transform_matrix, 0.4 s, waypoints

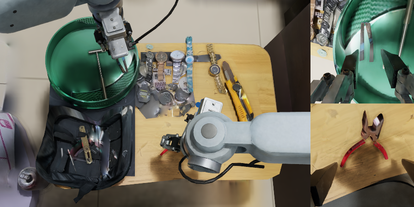R 231 -155 55, 0 0 -100, -32 -95 0, 89. L 500 19 72, -11 -11 -99, -31 95 -7, 31. Camera 153 1 914, 24 -10 -97, -1 -100 9
right matrix: 0.948 -0.318 0.002 0.231 -0.318 -0.948 -0.002 -0.155 0.002 0.001 -1.000 0.055; gripper: 0.089
left matrix: -0.945 -0.308 -0.109 0.500 -0.296 0.949 -0.112 0.019 0.138 -0.074 -0.988 0.072; gripper: 0.031

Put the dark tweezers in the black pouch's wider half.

right matrix: 0.948 -0.317 0.002 0.231 -0.317 -0.948 -0.002 -0.155 0.003 0.001 -1.000 0.055; gripper: 0.090
left matrix: -0.945 -0.309 -0.110 0.507 -0.297 0.948 -0.114 0.016 0.140 -0.075 -0.987 0.070; gripper: 0.032
